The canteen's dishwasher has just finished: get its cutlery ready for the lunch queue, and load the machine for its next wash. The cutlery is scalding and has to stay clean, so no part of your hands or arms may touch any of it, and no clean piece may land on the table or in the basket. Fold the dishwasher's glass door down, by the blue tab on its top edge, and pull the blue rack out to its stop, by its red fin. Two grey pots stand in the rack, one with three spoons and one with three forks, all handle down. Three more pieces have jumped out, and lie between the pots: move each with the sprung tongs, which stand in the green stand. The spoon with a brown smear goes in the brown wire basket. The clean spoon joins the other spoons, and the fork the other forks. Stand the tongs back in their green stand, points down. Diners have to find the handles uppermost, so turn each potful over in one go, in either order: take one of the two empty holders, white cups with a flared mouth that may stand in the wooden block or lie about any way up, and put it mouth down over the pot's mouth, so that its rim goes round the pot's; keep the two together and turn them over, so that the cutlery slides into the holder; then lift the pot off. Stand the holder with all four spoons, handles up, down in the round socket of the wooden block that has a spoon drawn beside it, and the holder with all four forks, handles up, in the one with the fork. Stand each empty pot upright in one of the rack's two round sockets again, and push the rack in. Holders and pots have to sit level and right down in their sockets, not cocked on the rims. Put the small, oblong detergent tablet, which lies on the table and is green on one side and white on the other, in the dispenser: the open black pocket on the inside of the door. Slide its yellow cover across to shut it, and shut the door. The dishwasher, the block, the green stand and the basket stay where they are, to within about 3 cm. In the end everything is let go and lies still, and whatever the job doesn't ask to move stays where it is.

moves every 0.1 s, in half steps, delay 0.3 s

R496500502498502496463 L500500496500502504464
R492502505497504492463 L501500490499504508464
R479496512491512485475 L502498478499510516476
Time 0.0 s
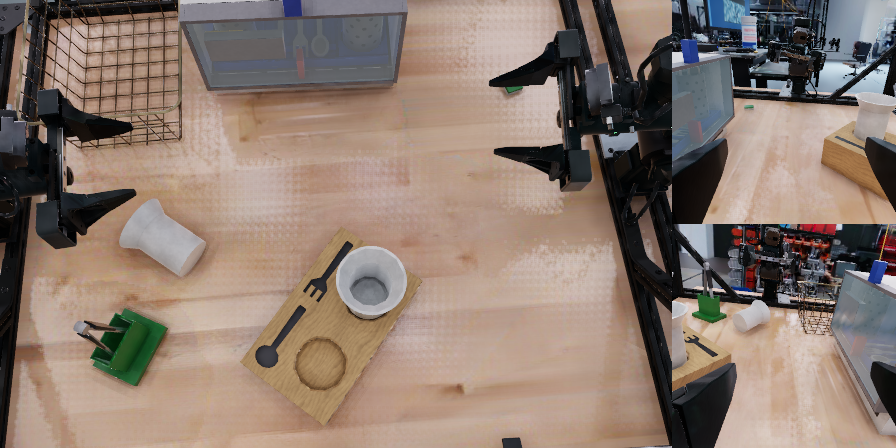C571 R540649339401513502500485599080 L437647325599505516516497401080

R468494517486520481494 L503500468498514522494
R458486522482528478500 L502498456497520532500
R450484526482532474500 L501500446497524540500
R441484527482538472500 L497494444496526542500
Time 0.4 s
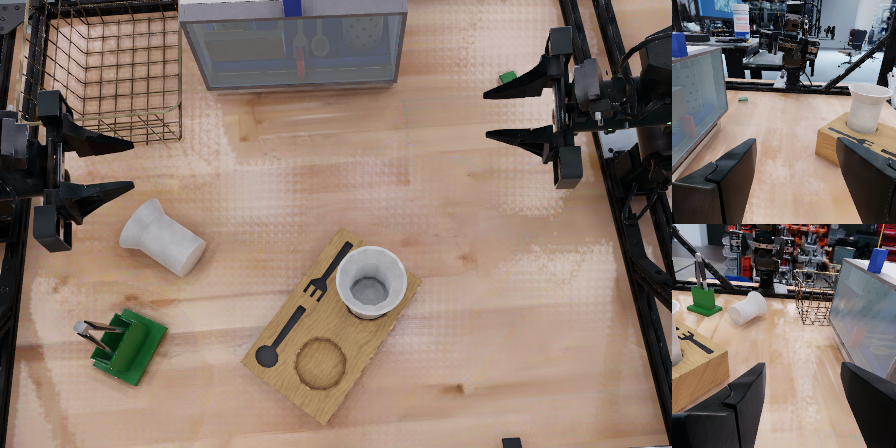C571 R537648340402520506504488599044 L437647323598513512512499401045

R435488529484544473500 L493494441496526542500
R431488532486552477500 L491494441498524544500
R427484534488556479500 L489498437500522548500
R423480535491562485500 L487500439502522548500
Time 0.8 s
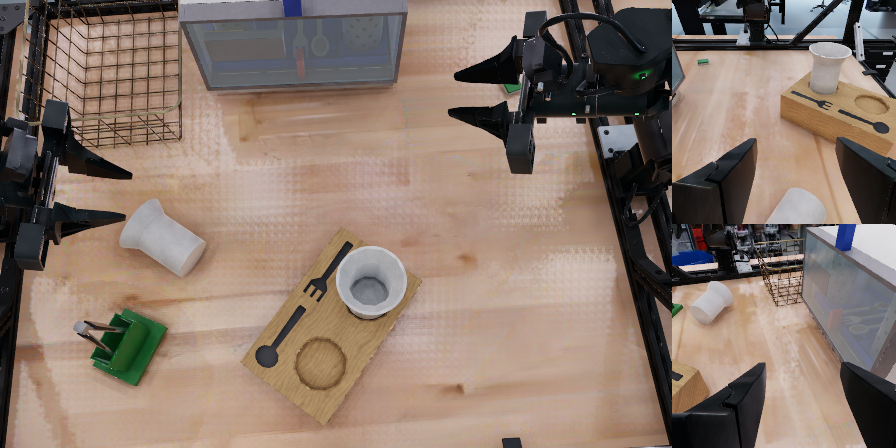C571 R526646345411539525527498596044 L436647312592539495496498400045

R421480535495564488500 L485500440502522548500
R423476533501564494500 L485498442502520548500
R423474531504560500500 L483498444504518549500
R427476532508556505500 L481502444510518549500
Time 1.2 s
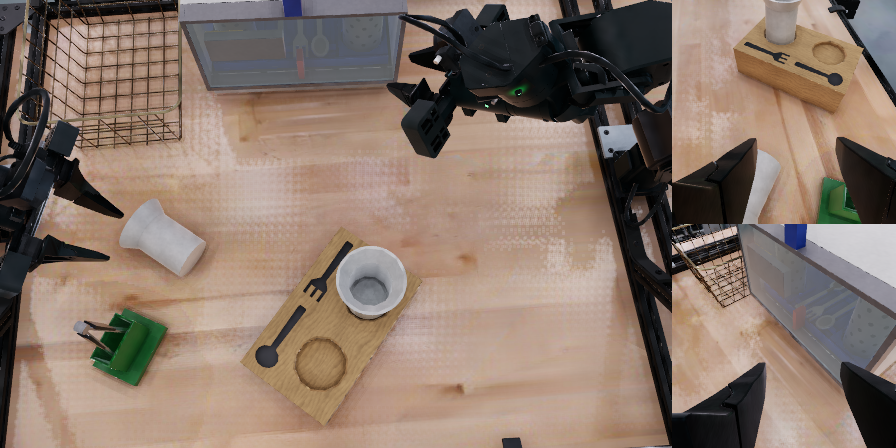C571 R511643352434553553562498579044 L434647300572567483482495402045

R429478528509552509500 L481504446512518547500
R435480529511546511500 L480506452518518546500
R439482531513542515500 L482508458520518544500
R449490532511536513500 L483512466523516540500
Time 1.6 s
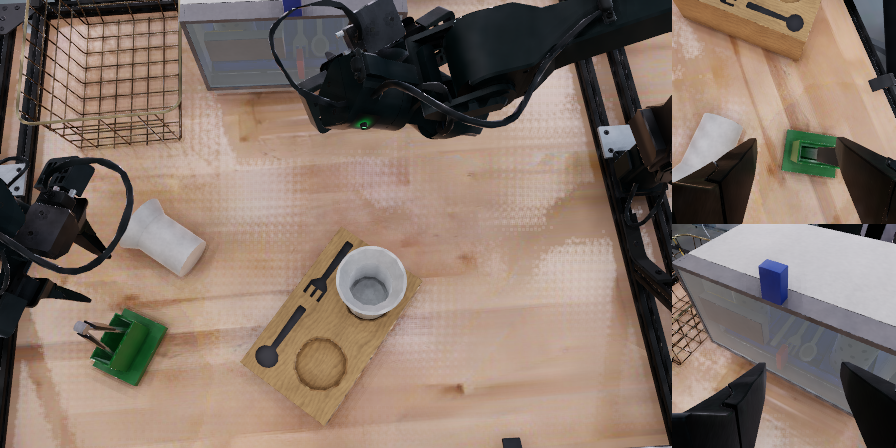C571 R495639357461550577588496548044 L431647289543588479471492405045

R457494532509534513500 L486512473521514534500
R472510548507526507500 L488508479518512526500
R485520563504518500500 L491506483516508519500
R491518555502510498500 L495504490511506513500
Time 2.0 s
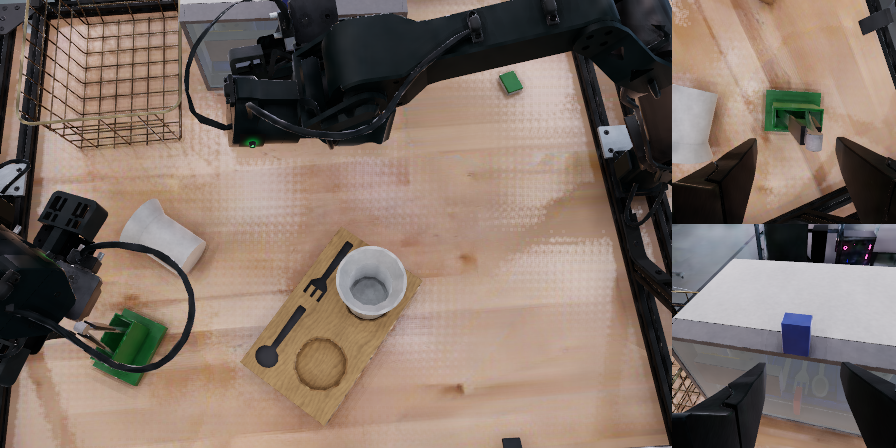C571 R484636363480540589598502522044 L427649281514599490463495407045

R495514536502506498500 L497504492507504509500
R499508514
R501504508
hold
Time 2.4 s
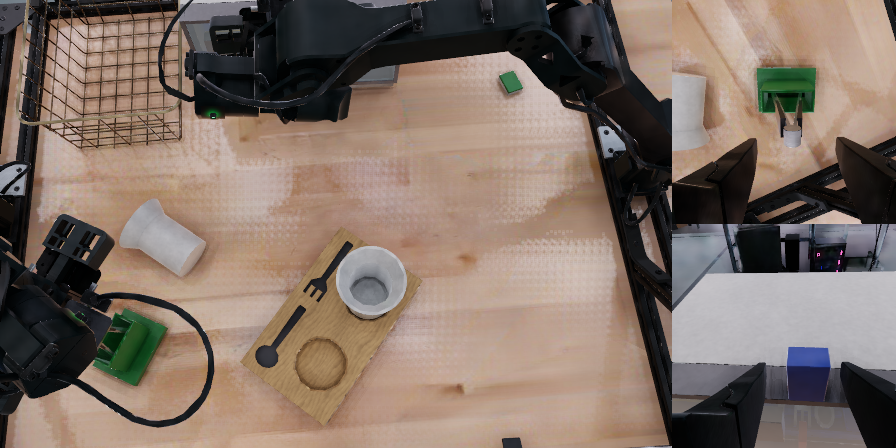C571 R481640374490538592599502510044 L426651278500600498458499409045

hold
hold
hold
hold
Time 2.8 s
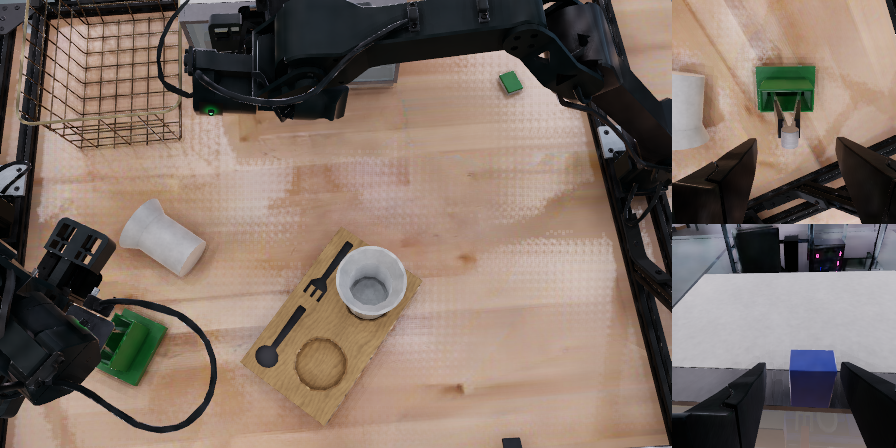C571 R480641375491537592600502509044 L425651277499600499457499410045

hold
R502500500498500498470 L498506502
R504496500498500500470 L498510502
R502496502500500500481 L498524502
R500500498500500500491 L498536504500498498500
R502504482494498501491 L498546504
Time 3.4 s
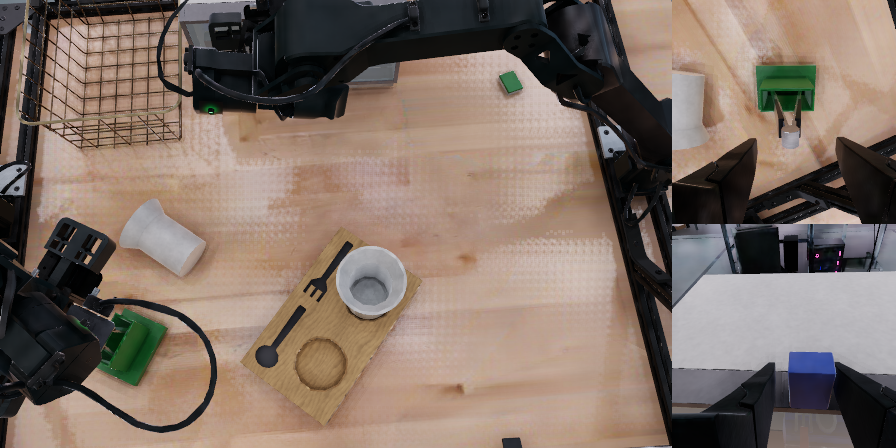C571 R481640375491537592600501509028 L425651277499600500457499410045

R501508466490496501491 L500548502
R502522434480492502490 L502546500
R502532408474490504490 L500544498
R503548400466492501490 L500540498
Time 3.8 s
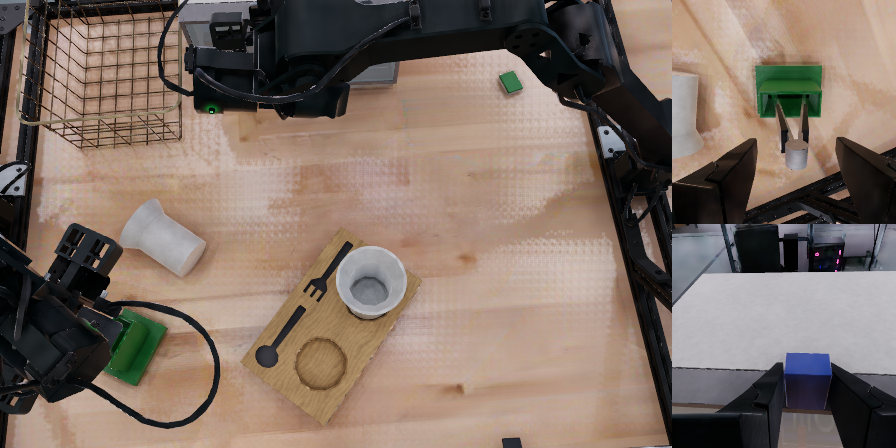C571 R481640374491539592600502510023 L425659278500600500458500409045

R500556404462494501490 L502536498
R500570412446496499490 L502524500
R499580416434498496490 L500516502
R500590426430502492490 L500506500
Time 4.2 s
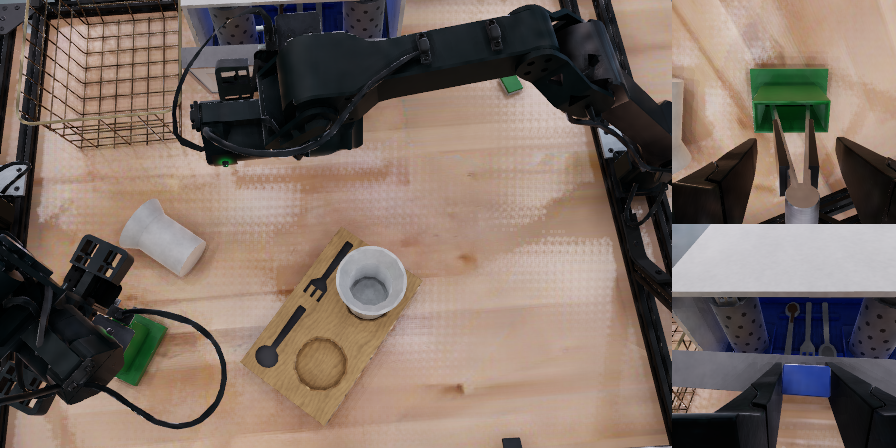C571 R482646358486554583599505514024 L425667278500600500458500409045

R500596434433504488490
R500602448449506484490
R501606460463506483490
R500600476473504486490
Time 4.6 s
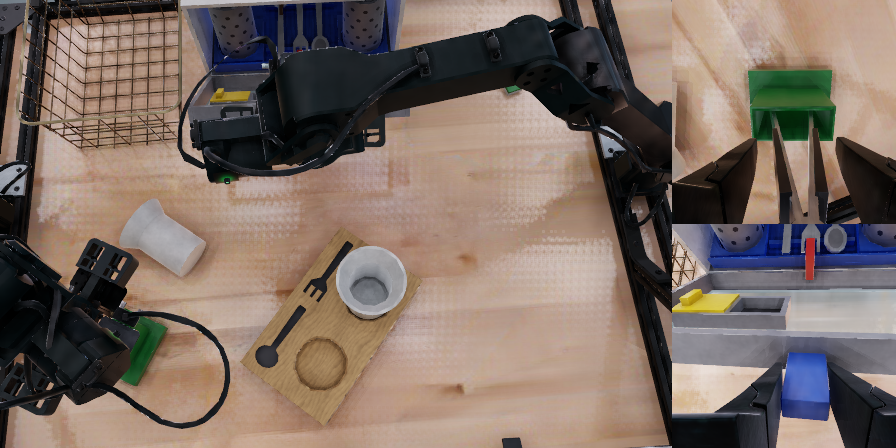C571 R483662342488584553599508510024 L425670278500600500458500409045

R499592486475502490490
R499570492480500494490
R500546496486500499490
R498522498494500499490
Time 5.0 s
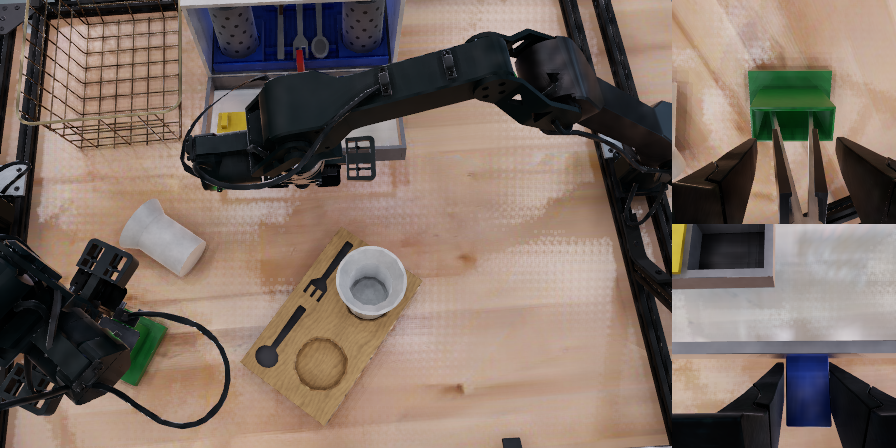C571 R483682335499595530600500504022 L425670278500600500458500409045

R500510498
hold
hold
R500504496
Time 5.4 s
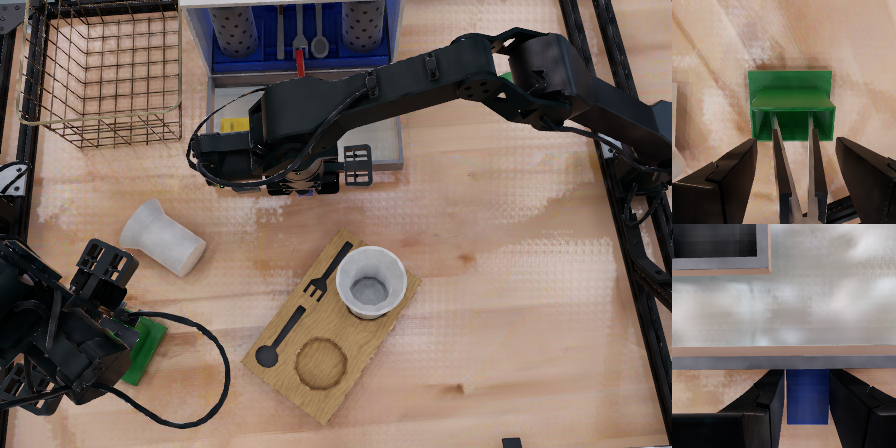C571 R483690335501597522600498504022 L425670278500600500458500409045

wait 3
R500500498498500500514 L500498500500500500476
R500500498498500500510 L498498500500498500476
R501484494500500500507 L500500500500498500485
R502462496
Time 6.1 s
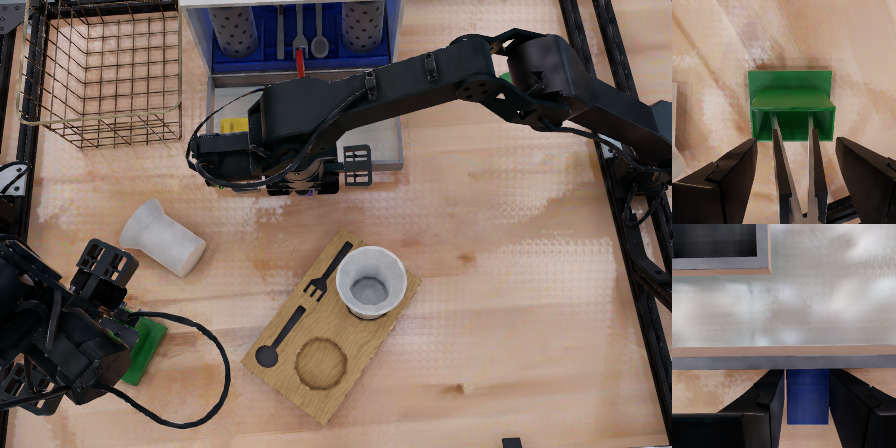C571 R483690335501597522600498504024 L425670278500600500458500409036

R501426512514498505500
R500398528525496512500 L498500500500498502500
R497412578553498511500 L498490500
R498444620574504504500 L498478500
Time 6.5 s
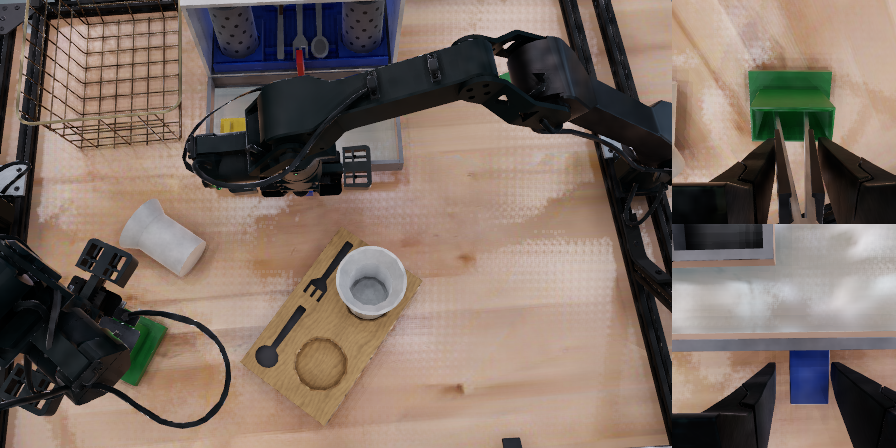C571 R483686334500597523600499504032 L425670278500600500459500409023

R498466642584506499500 L500452500
R500472643583508497500 L500434500
R500498616556506497500 L500426500
R498522594530504499500 L500428500
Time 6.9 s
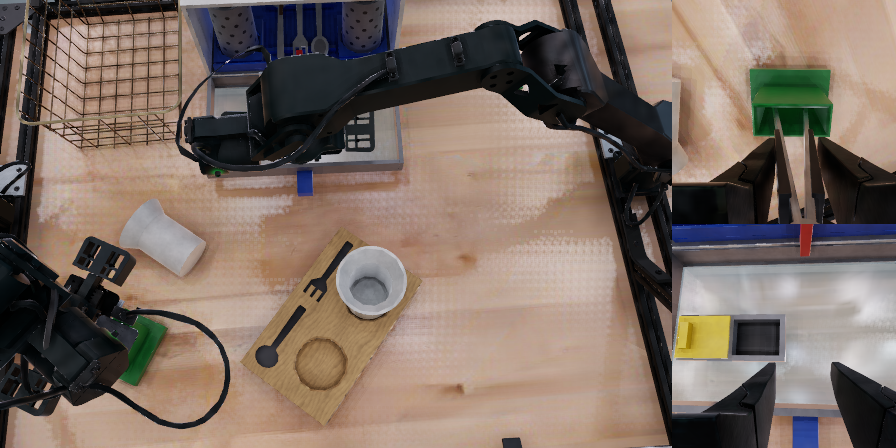C571 R482671350495581558600502505032 L425667278499600500459500409023

R497530562508502499500 L500448498
R499522540 L500468500
R501508516 L500488500
R503504506 L500494500
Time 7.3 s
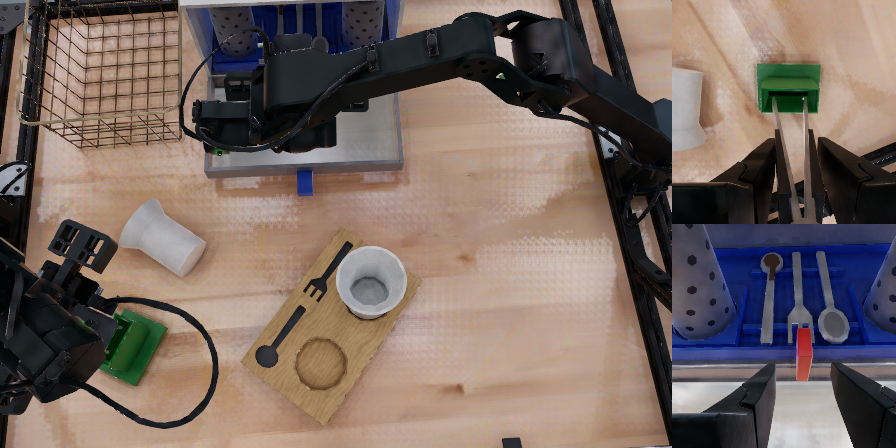C571 R481672373498557582600500503032 L425653278499600500459500409023

hold
hold
hold
hold
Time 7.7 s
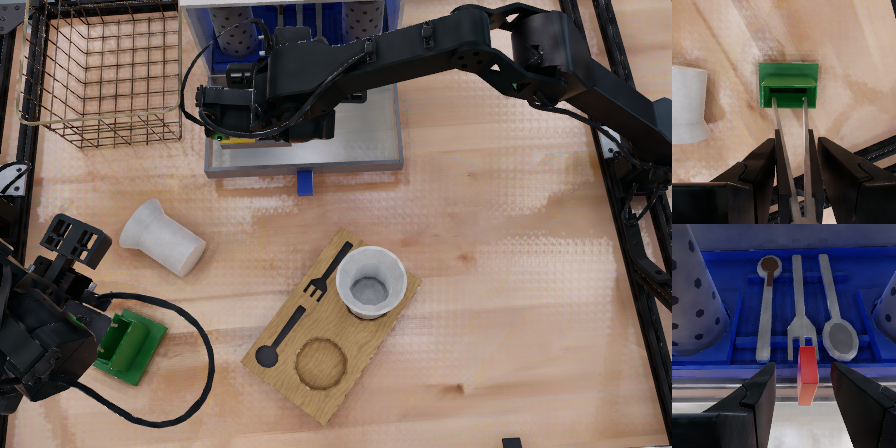C571 R481674376498557582600499503032 L425651278499600500459500409023

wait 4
R500500498502500500469
R498498500502500500469
R500500500500498500482
R500500500500500500492
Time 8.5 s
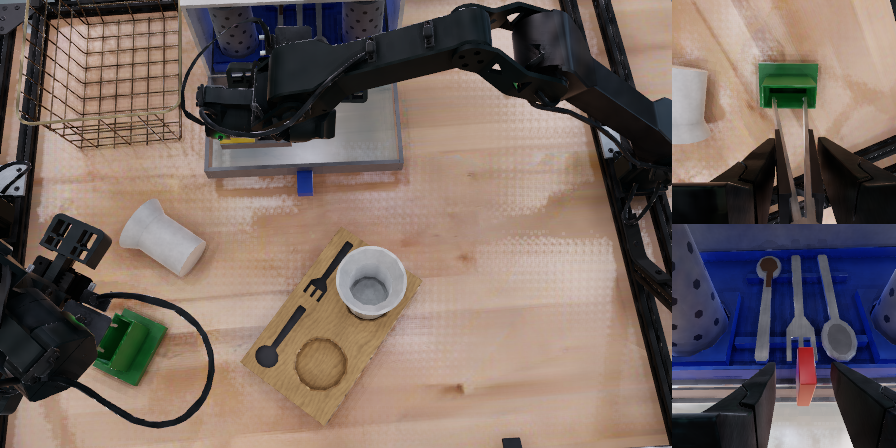C571 R481674376498557582600499503026 L425650278499600500459500409023

R499498484500500500492
R499498470498500500492
R501500444494498499492
R503502424492498499492
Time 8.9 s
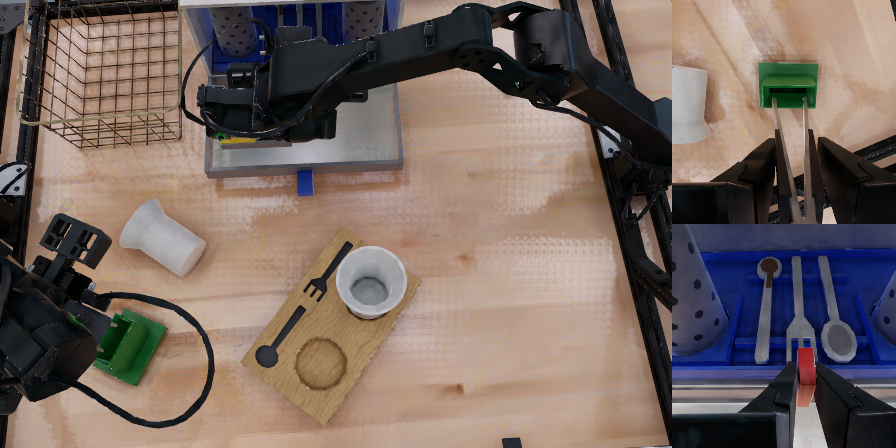C571 R481674376498557582600499503009 L425650278499600500459500409023

R504502412490498501492
R502500412490498501492
R503500416490498501492
R503500416490496503492
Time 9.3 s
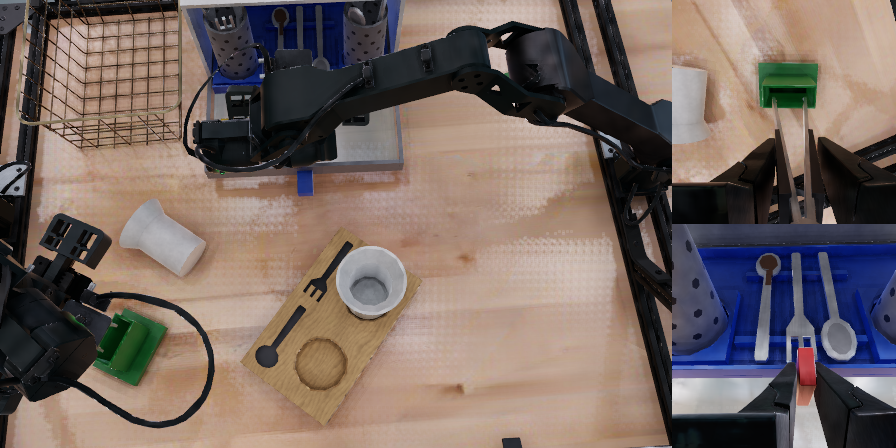C571 R482674365498560580600499503009 L425650278499600500459500409023

R500500426492494505492
R501502440494494505492
R500500456494494503492
R501500466496496504491
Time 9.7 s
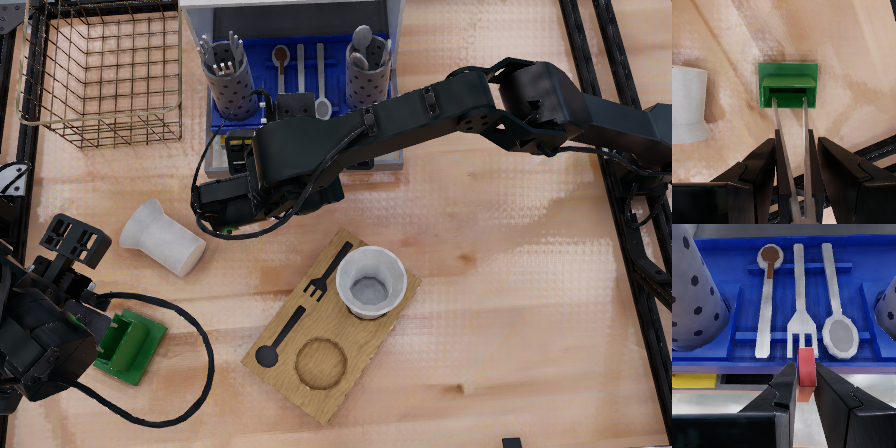C571 R482674348496564576600500505009 L425650278499600500459500409023

R500500480
R499500492
R499500494
R499500494
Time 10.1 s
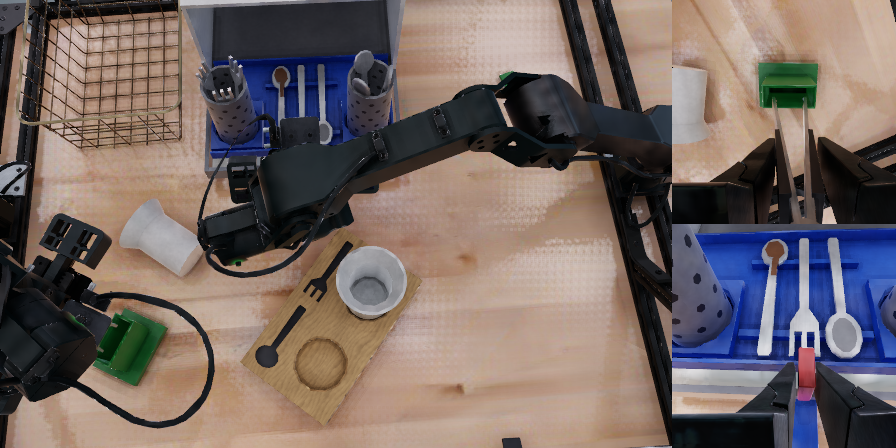C571 R483674340492566574600503508010 L425650278499600500459500409023

R499500494
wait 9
R500498496498498500540 L507498507500494498500
R500498496498498500540 L515496513503486494500
R501486490500496502540 L531490531505470490500
R503474488500496502540 L544486546505456486500
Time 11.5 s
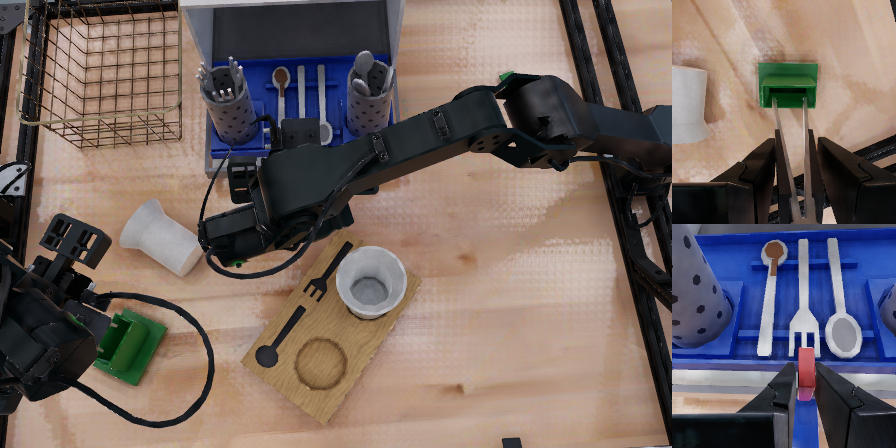C571 R483674340492567574600503508014 L425650278499600500460500408023

R510460477499490508529 L559484559506444482500
R516452473499484512515 L565486566506438480500
R531468485499480514500 L566488570506436480500
R540486497501480512500 L566488572506436480500
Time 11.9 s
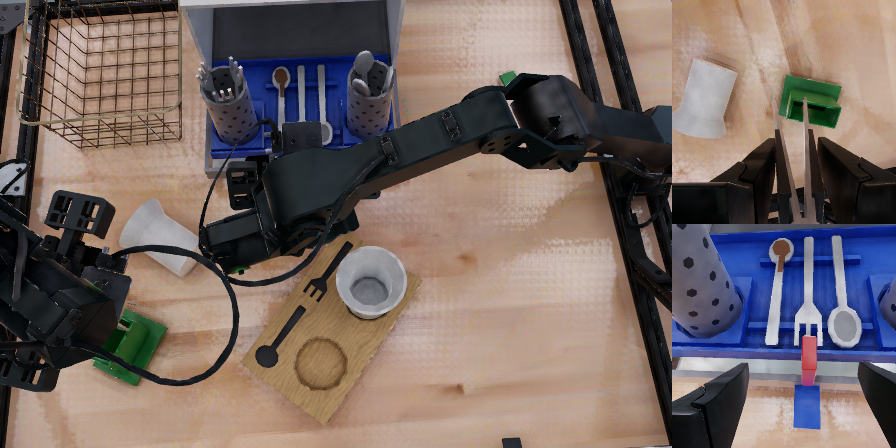C571 R483670337488567573599506511071 L432648285506600503482504402023

R548498504503480512500 L564490572506438478500
R552498504503476514500 L564492574506436478500
R559498509507474515500 L562492574506436478500
R559498511509472517500 L562492574506436478500
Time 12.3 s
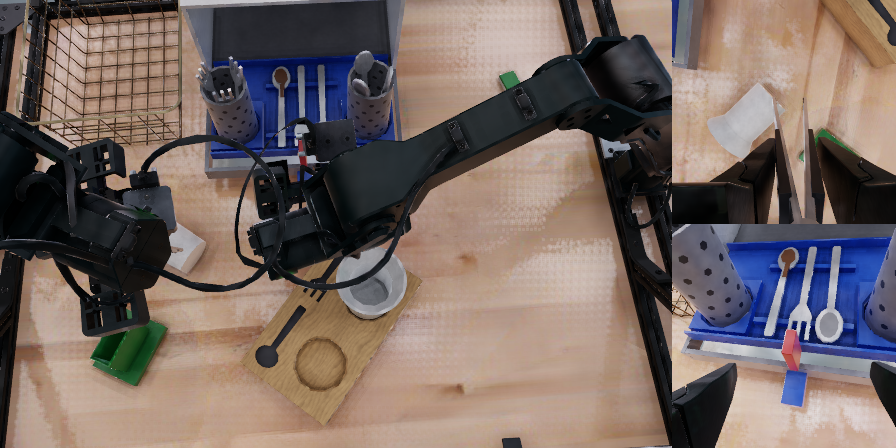C571 R490664334471565570595515526079 L447646301518597514532508406023

R559498517513468517500 L562492574504436474500
R558494521515466517500 L560492575504438474500
R552492527521464516500 L556494575506438474500
R546492530525462516500 L554494577508438475500
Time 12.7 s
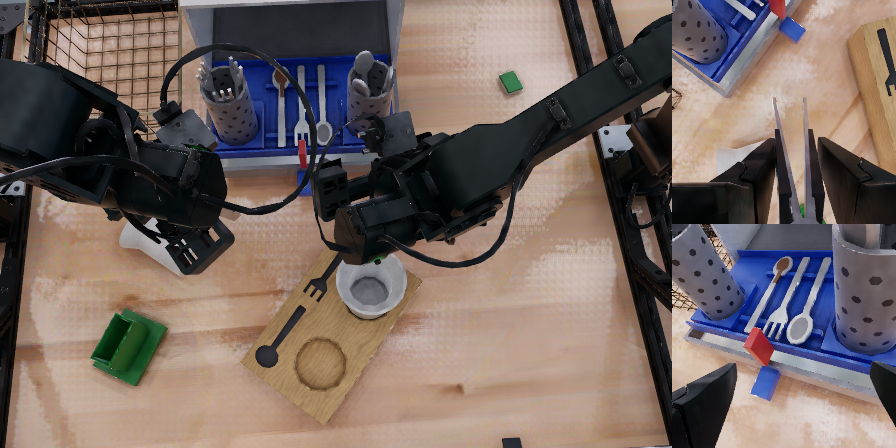C571 R500663335452559565587523543079 L457645313523594526567504425023

R535488533529462515500 L543496578516438479500
R527486534533464513500 L535496581522438482500
R523484532537464513500 L526508574527444492500
R519484532541464514500 L518520568528450500500
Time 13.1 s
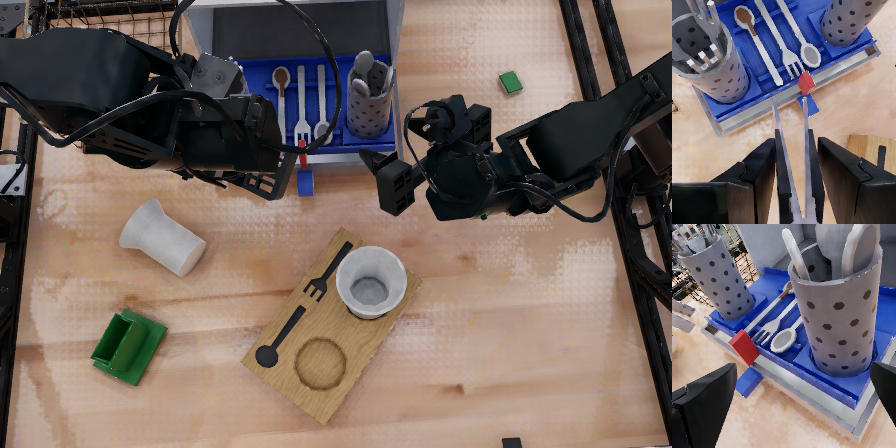C571 R510661340430543557570525567079 L469644328524588542592494460023

R516482529539468513500 L514540545517468510500
R514484523535472513500 L512552529505482512500
R511488517525482510500 L511542515499492510500
R507492511518488506500 L507526509499494506500
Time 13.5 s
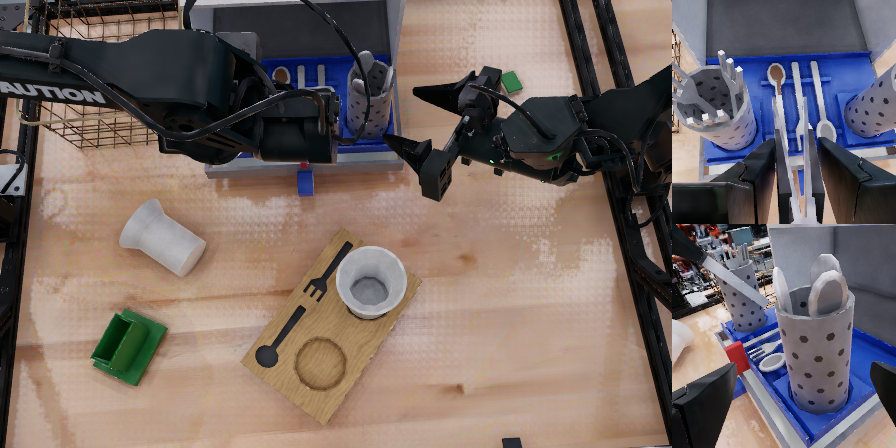C571 R514658346414524546549510587079 L474647342508578563600494495023

R504498504508494503500 L502510502
R504502502
hold
hold
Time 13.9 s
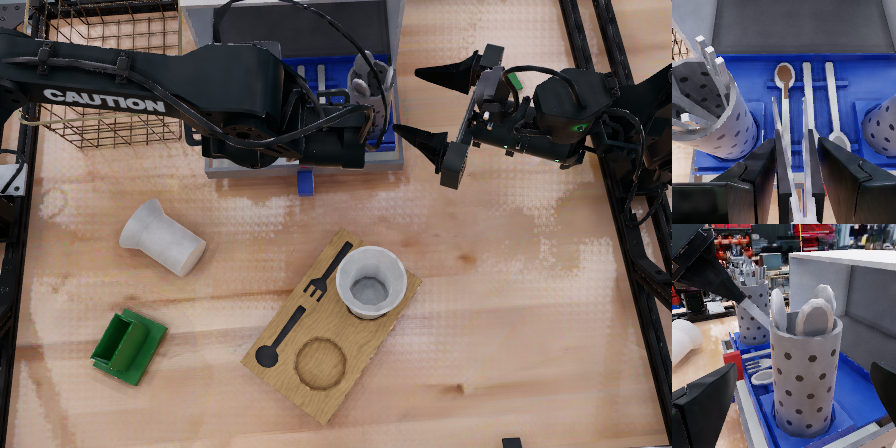C571 R515656349408512537537500593079 L475654345499577564600500501023

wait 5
L499514508
L499532514500498500500
L499536516
L499532514
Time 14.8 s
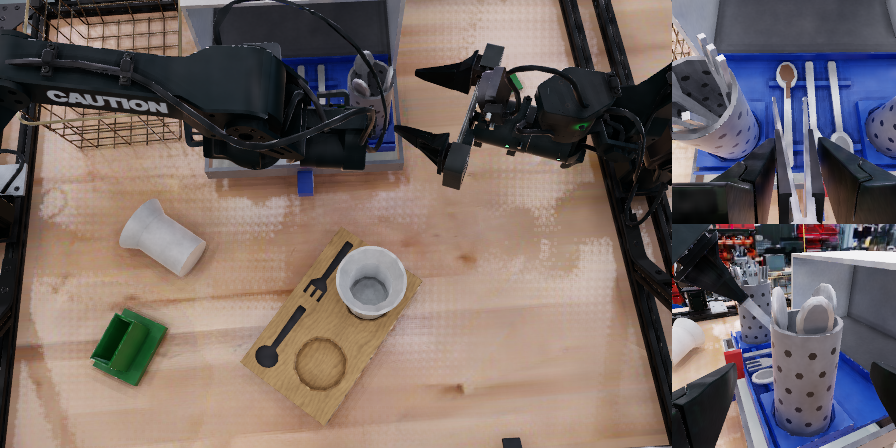C571 R516656349408512536537499593079 L475655345499577564600500502023

L499518506
L500506502
hold
hold
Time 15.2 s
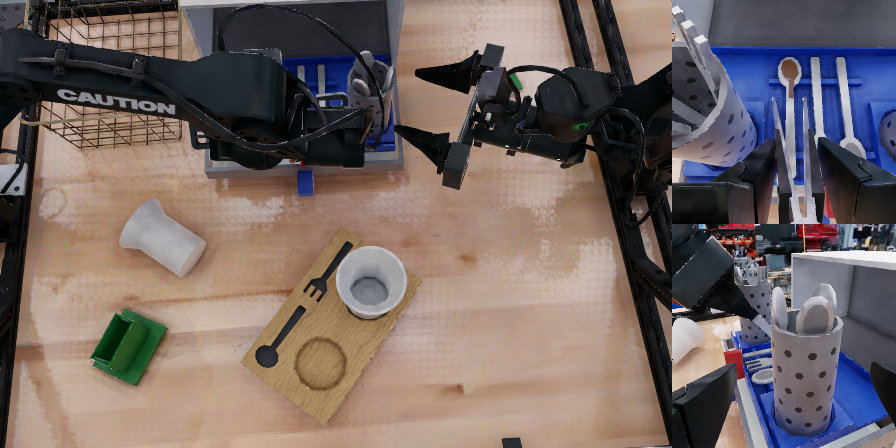C571 R516656349408512536537499593079 L475661348498577564600500503023

hold
hold
L500498498500500498478
L500500500500498500478
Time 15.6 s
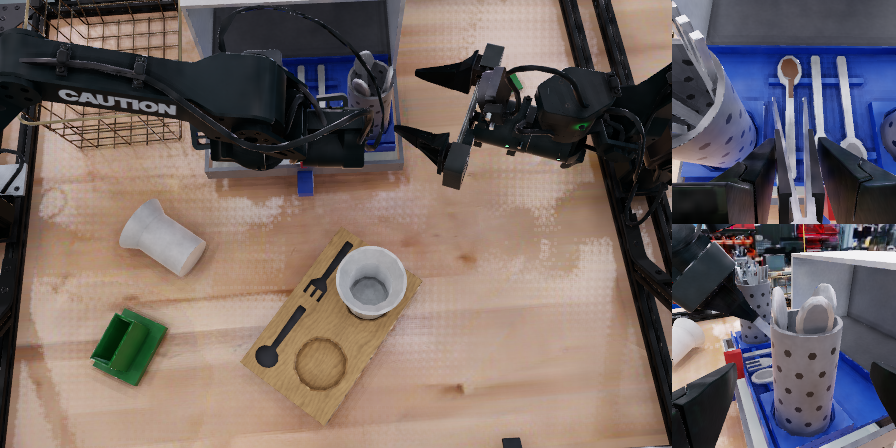C571 R516656349408512536537499593079 L475661348498577564600500503023

L500500500500500500487
L500500500500500500487
L500488500500500500487
L498476500
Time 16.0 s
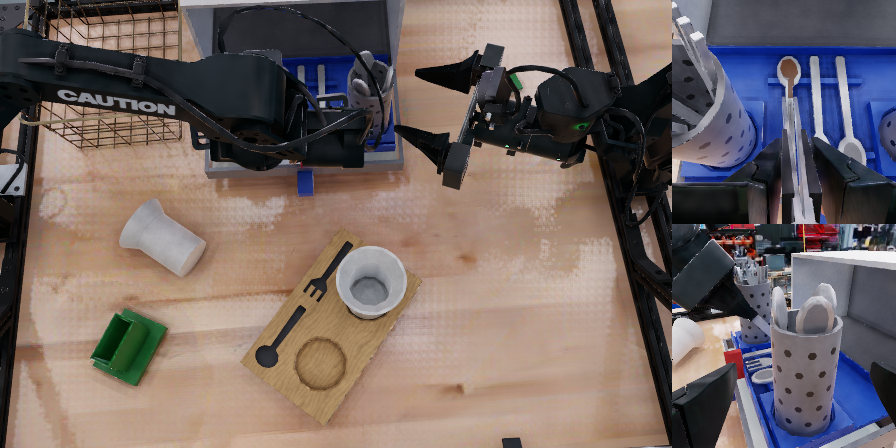C571 R516656349408512536537499593079 L475661348498577564600500503014

L498456502500502496490
L494440503501502494490
L496448502501502494490
L496468502
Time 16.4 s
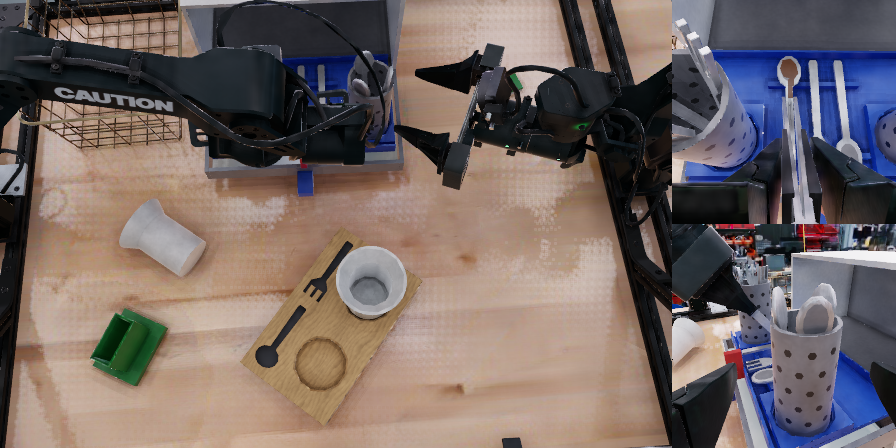C571 R516656349408512536537499593079 L475658348498577564600500503014

L498486502
L500494500
hold
hold
